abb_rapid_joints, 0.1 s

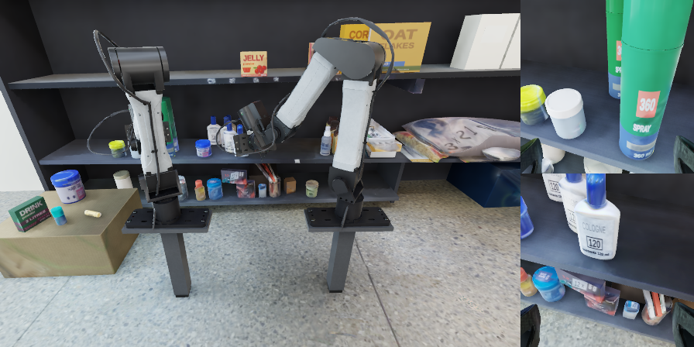R joints 55 90 32 25 37 17, 298 22 103, 88 21 -44, 26 -96 6, 85. L joints 27 78 12 55 8 2, 326 371 143, 93 32 -19, 33 -94 0, 84. Camera -556 -1 439, 89 -1 -46, -1 -100 0
T_ROB_R: MoveAbsJ [55.0,90.2,32.2,25.2,36.9,17.3], vmax, fine, tool0;
T_ROB_R: g_MoveTo 85.0;
T_ROB_L: MoveAbsJ [27.1,77.5,11.7,55.2,7.8,1.7], vmax, fine, tool0;
T_ROB_L: g_MoveTo 84.1;

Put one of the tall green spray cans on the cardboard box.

T_ROB_R: MoveAbsJ [54.0,83.2,28.7,22.9,34.7,18.3], vmax, fine, tool0;
T_ROB_R: g_MoveTo 84.9;
T_ROB_L: MoveAbsJ [24.3,75.1,11.7,51.7,10.6,2.1], vmax, fine, tool0;
T_ROB_L: g_MoveTo 83.7;
